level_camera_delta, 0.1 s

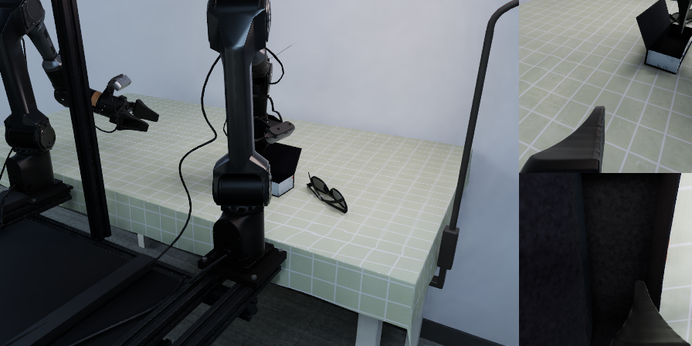R -22 400 992, -8 100 6, -60 0 -80, 35. L -294 340 1155, 93 35 -8, -8 -1 -100, 85. Camera 462, 0 39 92, 100 0 0

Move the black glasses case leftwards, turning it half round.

R500518500500500500501 L500500500500500500501
